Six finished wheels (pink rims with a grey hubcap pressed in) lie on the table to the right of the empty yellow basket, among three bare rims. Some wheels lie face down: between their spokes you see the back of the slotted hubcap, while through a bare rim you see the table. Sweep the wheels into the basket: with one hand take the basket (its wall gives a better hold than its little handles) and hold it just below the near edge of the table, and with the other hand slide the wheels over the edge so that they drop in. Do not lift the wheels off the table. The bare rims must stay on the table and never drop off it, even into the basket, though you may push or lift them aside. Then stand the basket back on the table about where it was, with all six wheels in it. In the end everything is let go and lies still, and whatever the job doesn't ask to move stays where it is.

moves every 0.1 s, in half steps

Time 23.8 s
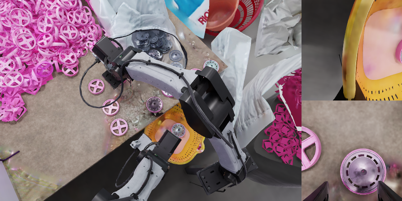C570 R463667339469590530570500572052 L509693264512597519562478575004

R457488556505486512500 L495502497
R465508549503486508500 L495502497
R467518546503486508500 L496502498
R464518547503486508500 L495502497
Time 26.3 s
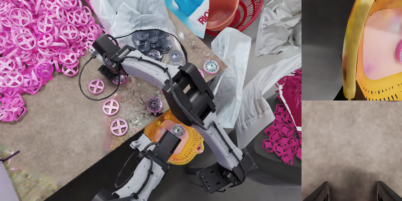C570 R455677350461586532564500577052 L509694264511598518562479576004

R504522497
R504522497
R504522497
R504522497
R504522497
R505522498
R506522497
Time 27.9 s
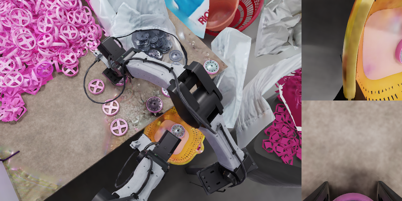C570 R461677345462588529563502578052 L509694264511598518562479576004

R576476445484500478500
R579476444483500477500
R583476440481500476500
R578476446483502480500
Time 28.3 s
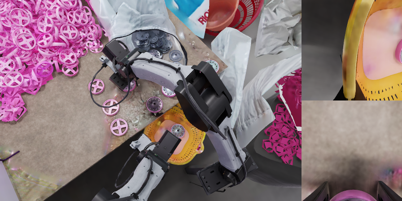C570 R470677338471593521563502578052 L509694264511598518562479576004

R583476442485502481500
R584476438488502485500
R576476445490502488500
R576474445492502489500
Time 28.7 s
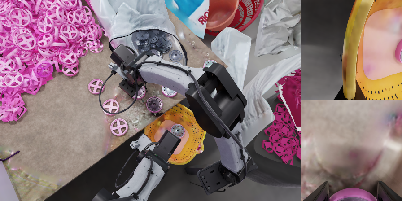C570 R480678329478596516563502578052 L509694264511598518562479576004

R578474446494502490500
R568474452495502493500
R572474449
R572474449
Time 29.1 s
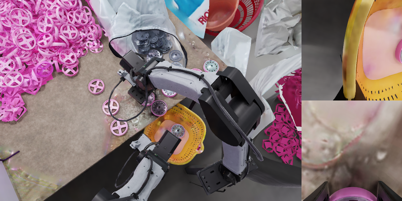C570 R490678321482598513563501578052 L509694264511598518562479576004

R564474455
R563474454
R560474455
R555474459
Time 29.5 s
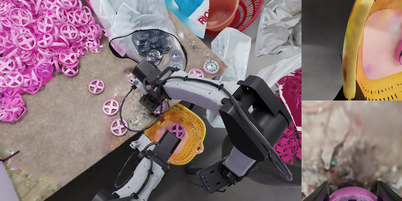C570 R501678313484598511563501577052 L509694264511598518562479576004

R558474458
R556474457504500505500
R552474462504500505500
R550458461506500505500
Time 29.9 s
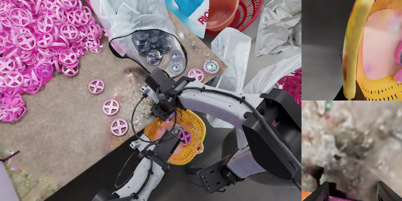C570 R511678305485598510564501577052 L509694264511598518562479576004

R549442462506500505500
R535442473505500507500
R515438515505502507500 L508498506
R499444549504504505500 L515498510
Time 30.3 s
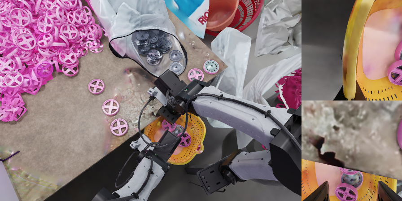C570 R516672303485598512564501576052 L509694264511598518562479576004

R492444563503504504500 L518498514
R482452577504502505500 L526498518
R482468577503502504500 L534500522
R485478580500504504500 L541500526
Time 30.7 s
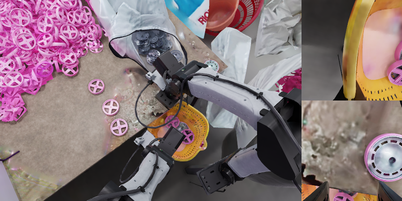C570 R514668314485598513567500575052 L513694267511598518562479576004

R487478559 L530500520
R484474561503502506500 L531500518
R481472567503502506500 L531500518
R477474583503504506500 L537502524
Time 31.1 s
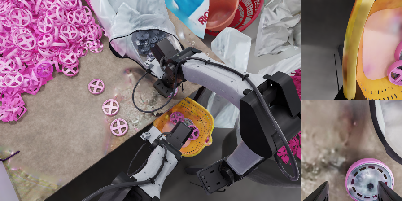C570 R512669327486598513569501572052 L519694272512598519562478575004

R484476566503504506500 L529500518
R489494542504502505500 L520500513
R491506522 L512500507
R491512522 L512502504
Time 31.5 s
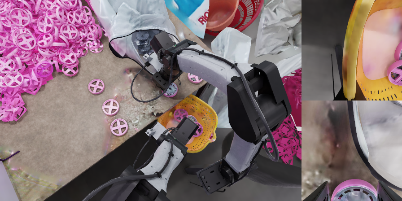C570 R511673333487598512570501571052 L523694275512598519562478576004

R490506524505500507500 L510500503
R492500520505500507500 L506500501
R492496516507500508500
R492498511507500508500
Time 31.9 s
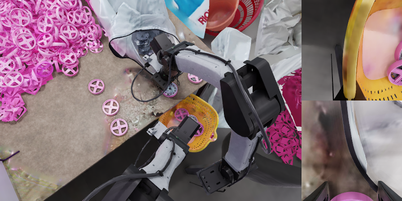C570 R511676335486598512570501571052 L524694276511598518562478576004

R492500507505500507500
R493496505503500506500
R495496506503500506500
R495502504504500505500
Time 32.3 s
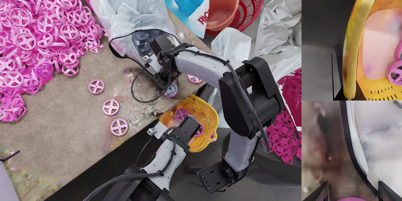C570 R511678336485598513570501571052 L524694276511598518562479576004

R496508503
R499508502
R500508500
R501508498
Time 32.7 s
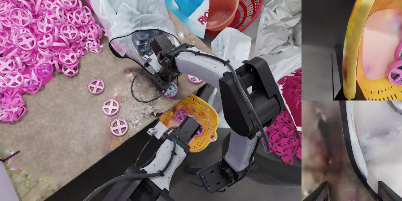C570 R510678336484598514570501571052 L524694276511598518562479576004

R502508496
R504508497
R504508497
R504508497
R504508497
R504508497
R509500491
R515496485
R534484470
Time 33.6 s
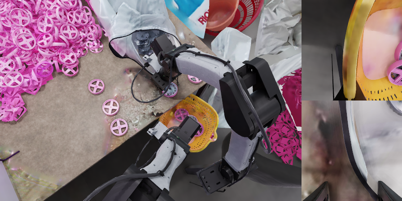C570 R510678336483597515570501571052 L524694276511598518562479576004

R551474454
R569474437
R576474432
R560474446
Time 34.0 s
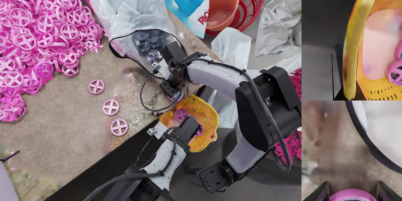C570 R520677327484598513570502571052 L524694276511598518562479576004

R556476450
R554476449
R547476454
R547460454
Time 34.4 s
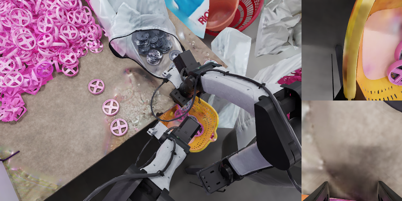C570 R529677319486598512571501571052 L524694276511598518562479576004

R543444457504498505500
R540426487506506505500 L504500502502500496498
R533414519506514505500 L507500504505500494498
R525434551504524505500 L508500506508500493498
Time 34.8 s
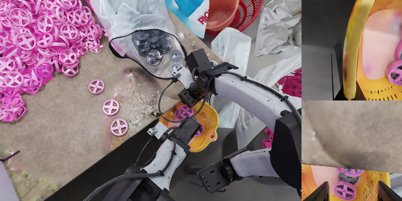C570 R536670318486598514574501567052 L524694276511598519562478576004

R522450575504530505500 L509500505508500493498
R519472571503532504500 L505500503505500494498
R524484571501534503500 L504500502505500494498
R525478577504538502500 L502498501505500496498
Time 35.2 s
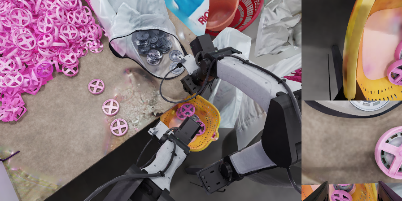C570 R539669329488598515583502556052 L525694277513597521562475575004

R524472580505536503500
R525472585508538502500
R526474584506540501500
R527474577506538501500
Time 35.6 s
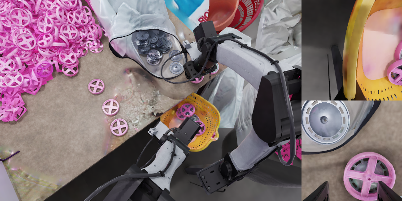C570 R543669342490598517591502541052 L525695276513597521562475575004

R526476579504542500500
R528478576504542500500 L501494503
R522478557504534500500 L504492505
R516496533504524500500 L504492505
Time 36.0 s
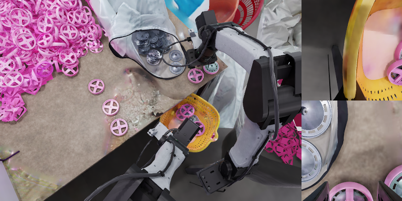C570 R546670353493598519597502526052 L525695276514597521562475575004

R512508515504514500500 L503492504
R508514515504508500500 L501492503
R508510515507506499500 L501492503
R507508513507506499500 L502492501
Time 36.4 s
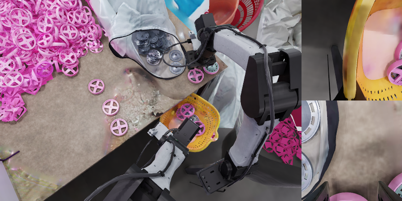C570 R546675354494598517597502522052 L525695276514597522561474575004

R505504512509506500500 L502492501
R505502512509506500500 L501492503
R506502510507506499500 L501492503
R504500509507506499500 L501492503
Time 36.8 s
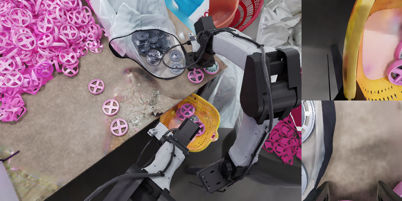C570 R547678354494598518598502522052 L525695276514597522561474575004

R505504507506504501500 L501492503
R504510505504504500500 L502492501
R504510502 L502492501
R505508498 L501492503
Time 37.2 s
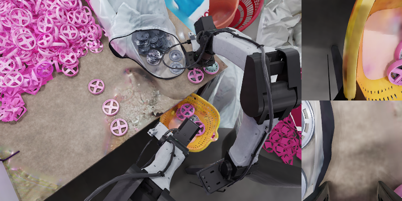C570 R547678356494598521598501522052 L525695276514597522561474575004

R505508496 L501492503
R505508496 L501492503
R505508496 L501492503
R505510496 L501492503
R505508496 L502494501
R505508496
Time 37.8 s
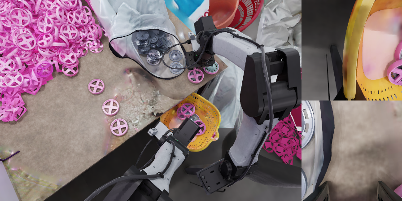C570 R547678356494598521598501522052 L525694277515596523561473574004

R505508496
R505508496
R505508496
R505506491500508500500
R505502487500514500500
R507494474500526500500
R510486460498538499500
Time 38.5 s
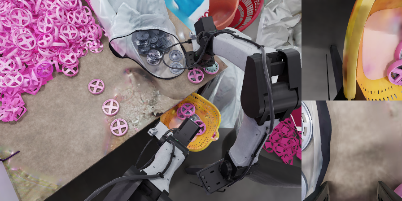C570 R547677356494597524599502516052 L525694277515596523561473574004

R511484449496548498500
R510480442495556497500
R505480444496560500500
R502480445496562500500
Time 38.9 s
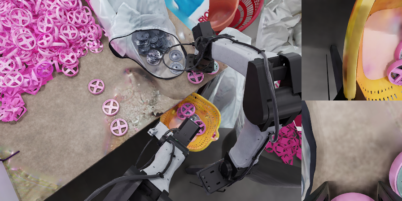C570 R548677350500597523600502492052 L525694277515596523561473574004

R497480446497562501500
R493480444498562499500
R483480437498560499500
R478480434498558499500
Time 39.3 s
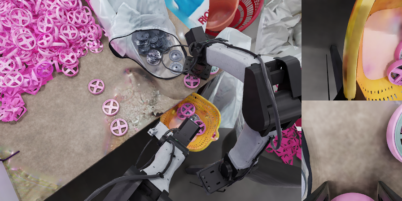C570 R545678345507597522594501466052 L525694277515596523561473574004

R464480427498542499500
R453480421498524499500
R460480429498512499500
R466480432500492500500
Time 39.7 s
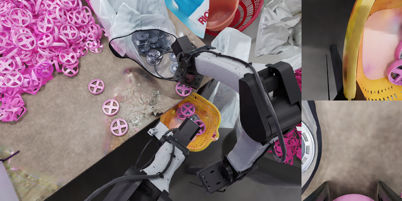C570 R537678335509598520591501458052 L525694277515596523561473574004

R470480437500476500500
R471480435500462500500
R470480441500452500500
R475480444502448501500
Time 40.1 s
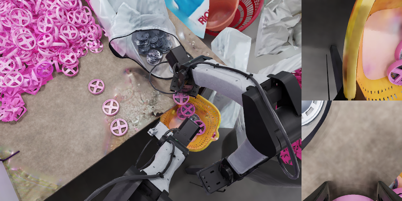C570 R534677327506598521596500470052 L525694277515596523561473574004

R480480444502444501500
R490478429502458501500
R498474418503474504500
R501474428503486504500
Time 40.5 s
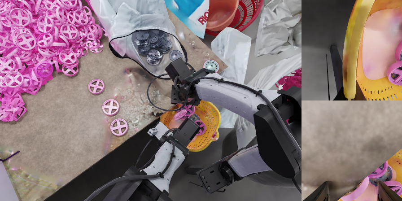C570 R532677315502598520600499492052 L525694276515596522561473574004

R511440463503496504500
R517408493505502503500
R533412528507516504500
R546428554509528505500
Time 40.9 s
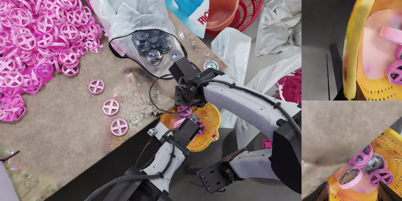C570 R535670315502598520599500490052 L525694276515596522561474575004

R550458551505530503500
R551474549502530501500
R551480554502530501500
R553476566505534503500
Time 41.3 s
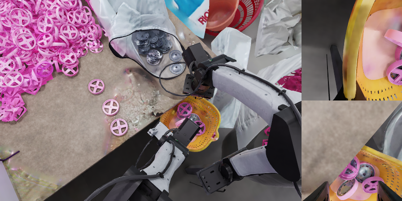C570 R545669323506598518596499474052 L525694276515596522561474575004

R557474573508536502500
R555474572508536502500
R555474572508536502500
R558474571506536501500
